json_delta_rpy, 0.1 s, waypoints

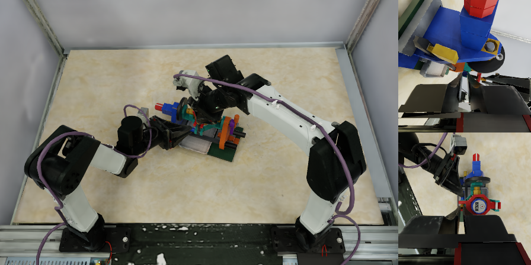R 315 -1 171, 19 66 -72, 94 -33 -5, 7. L 320 41 100, 63 -73 -27, 30 -9 95, 12. Camera -167 -35 953, 49 4 -87, 1 -100 -4

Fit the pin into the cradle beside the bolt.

{"right": {"position": {"x": 0.2, "y": 0.7, "z": 0.4}, "rotation": {"roll": 0.3, "pitch": 0.2, "yaw": -0.4}, "grip": 0.00}, "left": {"position": {"x": 0.9, "y": -0.8, "z": 0.8}, "rotation": {"roll": 0.1, "pitch": -0.4, "yaw": -0.7}, "grip": 0.30}}
